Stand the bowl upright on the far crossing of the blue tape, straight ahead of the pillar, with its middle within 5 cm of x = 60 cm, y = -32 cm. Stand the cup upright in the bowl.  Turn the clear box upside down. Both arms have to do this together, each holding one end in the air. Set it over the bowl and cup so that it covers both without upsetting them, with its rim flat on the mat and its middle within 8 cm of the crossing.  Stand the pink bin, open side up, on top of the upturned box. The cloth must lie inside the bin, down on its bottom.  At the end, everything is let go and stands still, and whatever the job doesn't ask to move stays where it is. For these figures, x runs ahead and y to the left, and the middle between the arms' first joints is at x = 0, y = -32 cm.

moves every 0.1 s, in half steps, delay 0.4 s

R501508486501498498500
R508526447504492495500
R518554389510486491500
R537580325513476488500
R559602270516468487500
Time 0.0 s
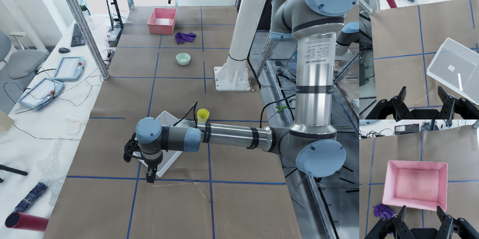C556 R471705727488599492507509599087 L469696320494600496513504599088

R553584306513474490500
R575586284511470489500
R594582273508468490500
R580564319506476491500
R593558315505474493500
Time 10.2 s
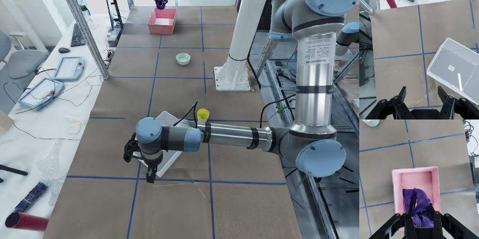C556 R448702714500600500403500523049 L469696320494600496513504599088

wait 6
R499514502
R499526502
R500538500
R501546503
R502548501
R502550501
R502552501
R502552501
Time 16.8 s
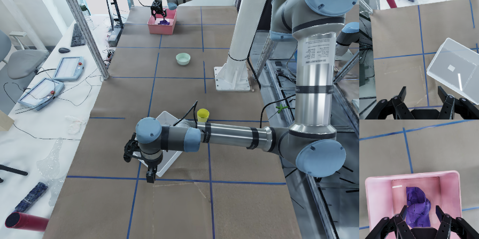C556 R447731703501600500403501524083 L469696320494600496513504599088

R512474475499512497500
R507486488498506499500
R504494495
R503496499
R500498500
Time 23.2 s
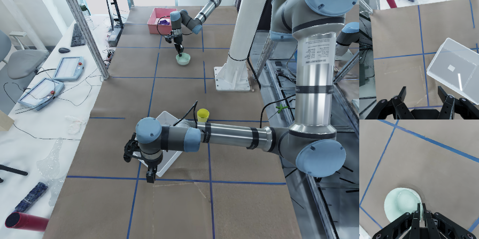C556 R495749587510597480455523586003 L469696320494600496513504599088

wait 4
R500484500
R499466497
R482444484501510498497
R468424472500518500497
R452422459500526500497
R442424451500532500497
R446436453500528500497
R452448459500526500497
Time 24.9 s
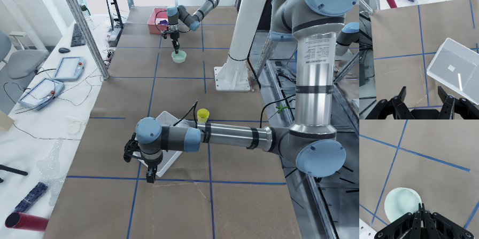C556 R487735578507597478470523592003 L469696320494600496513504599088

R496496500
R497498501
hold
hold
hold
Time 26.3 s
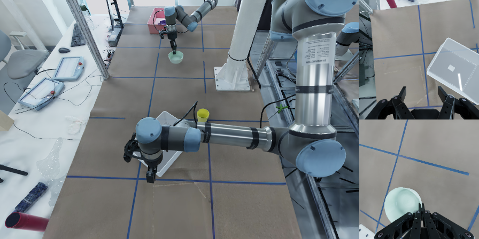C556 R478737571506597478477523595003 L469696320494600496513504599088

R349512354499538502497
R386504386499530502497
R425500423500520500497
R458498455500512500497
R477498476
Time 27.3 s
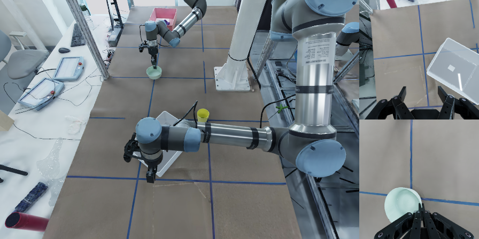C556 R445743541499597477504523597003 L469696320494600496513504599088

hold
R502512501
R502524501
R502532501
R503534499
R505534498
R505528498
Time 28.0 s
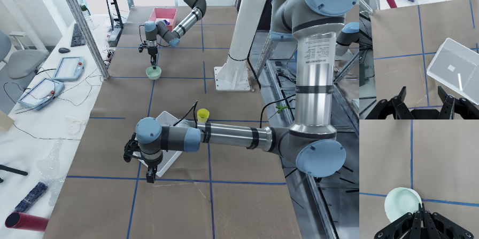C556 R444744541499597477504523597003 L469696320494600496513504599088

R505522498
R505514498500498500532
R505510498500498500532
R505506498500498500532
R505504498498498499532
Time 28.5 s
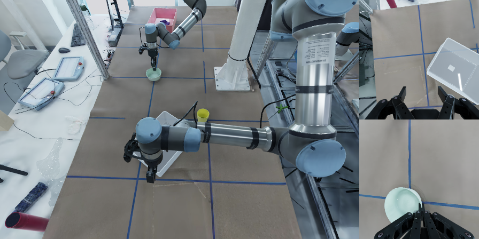C556 R444748541499597477504523597003 L469696320494600496513504599088

R505502498498500499523
R503502499500500500507
hold
hold
hold
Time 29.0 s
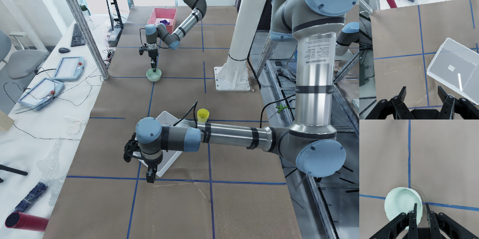C556 R445749541499597477503523597035 L469696320494600496513504599088

hold
hold
hold
hold
R500478504
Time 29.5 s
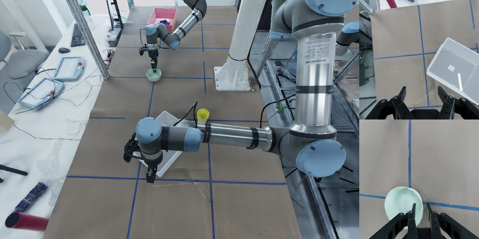C556 R445749541499597477504523597035 L469696320494600496513504599088

R502458512
R506424533501500496500
R508398555503498493500
R518384585507498488512
R528378608509498482512
R534378625513498479520
R539378636513498477520
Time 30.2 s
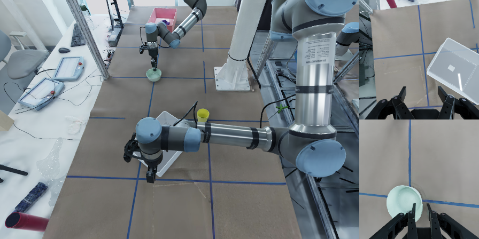C556 R446742544500598478504522597035 L469696320494600496513504599088

R531408607511498483521
R533408608512498481516
R533406612512498481511
R538398622513498477516
R539390634513498477511
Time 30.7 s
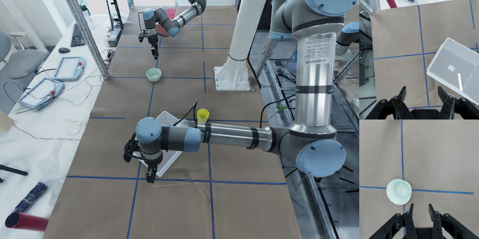C556 R451724561510598484505516599053 L469696320494600496513504599088

R542386639514498475516
R533410608510498480516
R533410608510498480511
R532414603509498482514
R533410608510498480510
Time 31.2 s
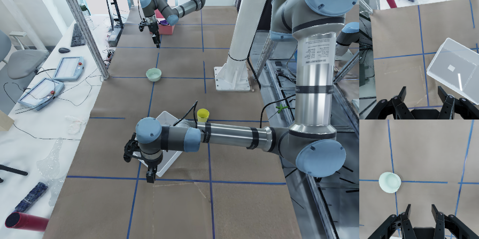C556 R456710579522597491505508600069 L469696320494600496513504599088

R527420595508498484509
R524432581508498486509
R515452553506500491506
R509468532504500495500
R502480516
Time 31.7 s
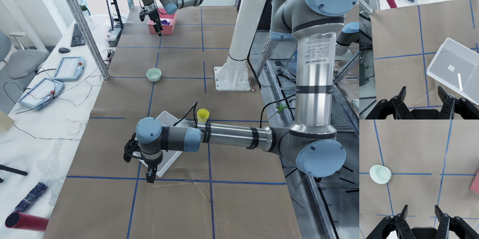C556 R461698594531595497504502600082 L469696320494600496513504599088

R499488508
R497492503
R497494501
R497496501
hold
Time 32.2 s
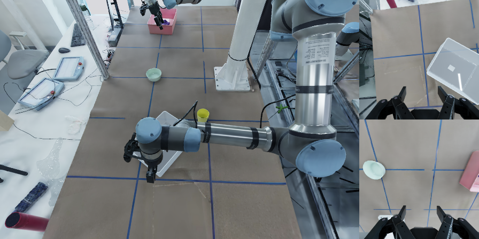C556 R463693600534594499504499600087 L469696320494600496513504599088

hold
hold
hold
hold
L500504504
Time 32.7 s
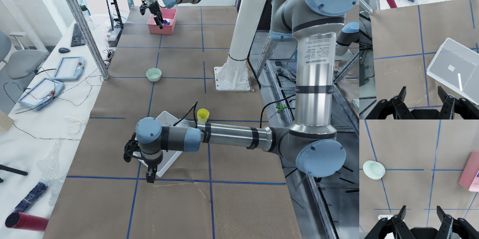C556 R463692601534594499504499600087 L469696320494600496513504599088

L505512519
L512528541496500499500
L520544568494500498500
L532562599493500497500
L545574625490500498500
L560584653492500499500
L575590674494502500500
L594590692
L612586706499500502500
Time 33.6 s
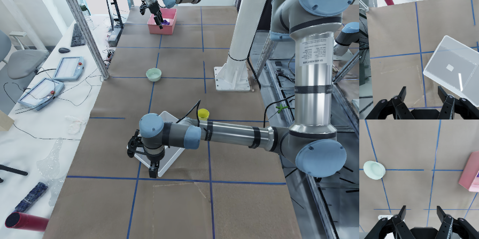C556 R463692601534594499504499600087 L471702329496600494513507599088

L630576715504498501500
L604554666
L616544669510498502500
L626534670513496501500
L645524682517496500500
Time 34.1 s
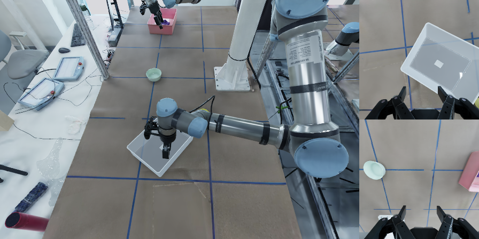C556 R463692601534594499504499600087 L484716357496599491513510599088

L659514690522494498500
L663502685523492496500
L662490672526490493500
L651482652525488491500
L634476628523488490500
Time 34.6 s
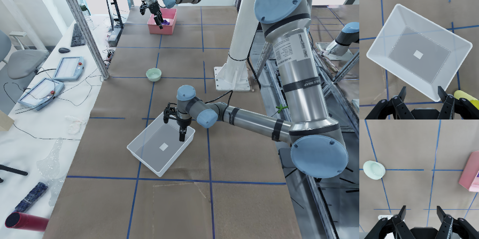C556 R463692601534594499504499600087 L506722386495600498511503599088

L610476604519490490500
L581480573514492493500
L553486547509496495500
L530490527505498498500
L516494515
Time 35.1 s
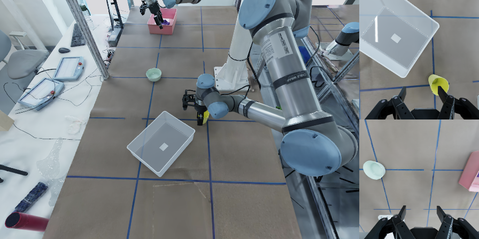C556 R463692601534594499504499600087 L527720408499600510505490599088

L508496507
L503498503
hold
hold
hold
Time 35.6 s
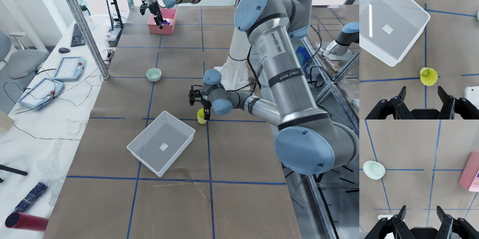C556 R463692601534594499504499600087 L532719413501599513504487599088

L499512502500500500488
L499524502500500500488
L499532502500500500488
L499542504
L499546504500500500469
L499548504500500500476
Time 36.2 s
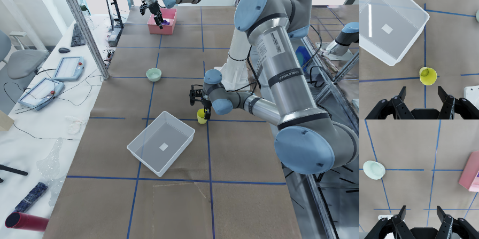C556 R463692601534594499504499600087 L532719413500599513504487599085

L499550504500500500476
L498550506500500500476
L499540504500500500484
L498540506500500500483
L496542505500500500484
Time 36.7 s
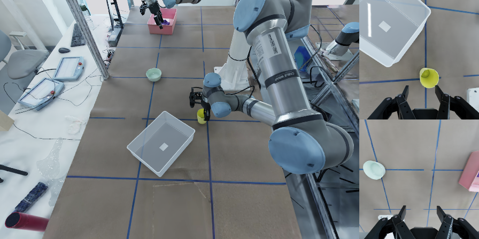C556 R463692601534594499504499600087 L532725414500599513504487599068

L496546505500500500484
L496548505
L496550505500500500491
L495550507
L496542505
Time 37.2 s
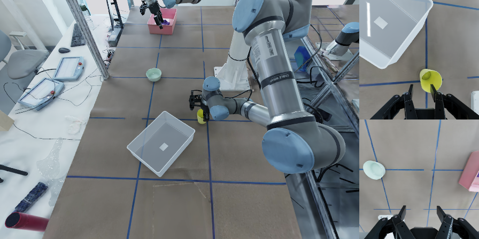C556 R463692601534594499504499600087 L532731414500599513504487599045

L496538505
L494532504
L495526502
L497520503
L497514501500500500465
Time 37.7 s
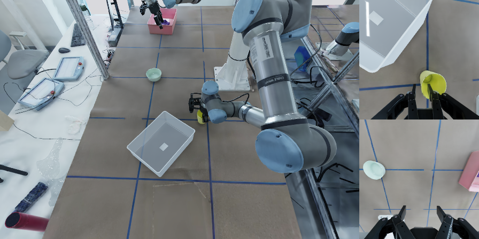C556 R463692601534594499504499600087 L532738415500599513504487599036

L497508501500500500465
L498506499500500500465
hold
L500504500500500500473
L500502500498500499489
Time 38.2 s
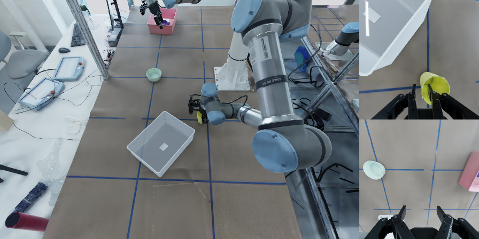C556 R463692601534594499504499600087 L531741416500599513504487599036

hold
hold
hold
hold
hold
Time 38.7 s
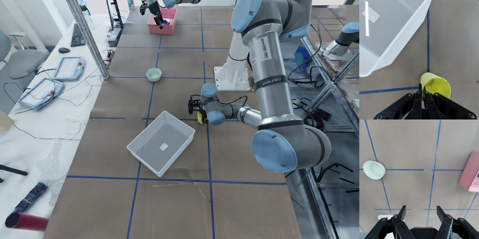C556 R463692601534594499504499600087 L531741416500599513504487599004

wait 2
L497478501
L496456505
L476430529
L456410551
L433400577
L418394599
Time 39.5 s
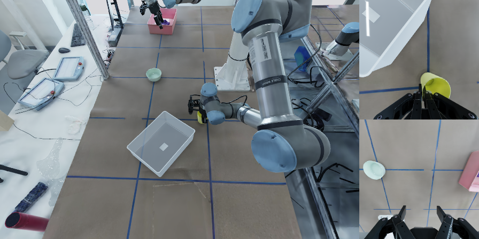C556 R463692601534594499504499600087 L531741416501599513504487599004

L407390609
L427414585
L424412588
L423412592
L414404604
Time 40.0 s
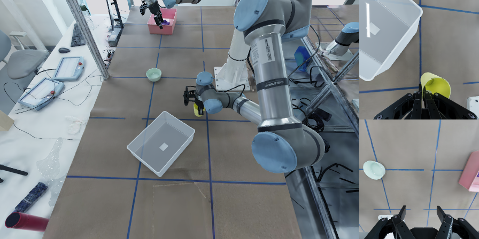C556 R463692601534594499504499600087 L521726428501599512504488599004

L406396611
L427418587
L424414588
L427418585
L423416590
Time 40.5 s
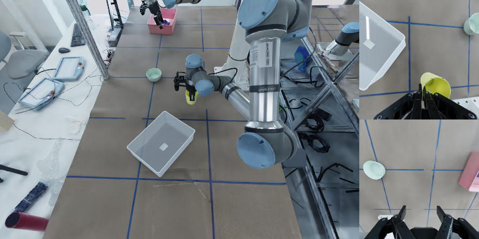C556 R463692601534594499504499600087 L510714441501599512504488599004

L432426579
L442438565
L461456545
L476472527
L487484512
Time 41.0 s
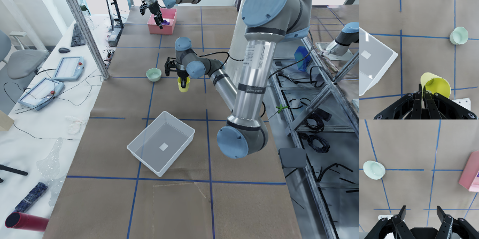C556 R463692601534594499504499600087 L499702454501599513504487599004

L494492504
L496496500
hold
hold
hold
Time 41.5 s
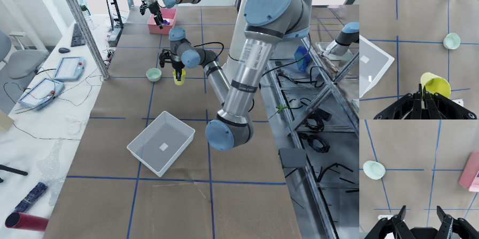C556 R463692601534594499504499600087 L494697460501599513504487599004

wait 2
L496506505
L480518518
L456534541
L427554570
L401572598
L377584626
